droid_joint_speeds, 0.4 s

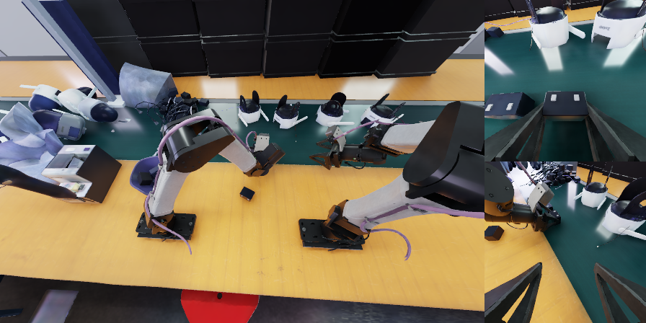R joints -28 88 42 -39 -59 -84, 279 -267 115, 45 73 -51, 85 -52 0, 72. L joints -58 127 62 17 -49 -35, 350 -43 24, 87 3 -49, -2 -100 -9, 52. Camera -93 -5 594, 54 5 -84, 5 -100 -3

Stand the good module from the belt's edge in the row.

[0.00, 0.00, 0.00, 0.00, 0.00, 0.00, 0.19, 0.00, 0.01, 0.01, -0.02, -0.01, -0.01, 0.54]
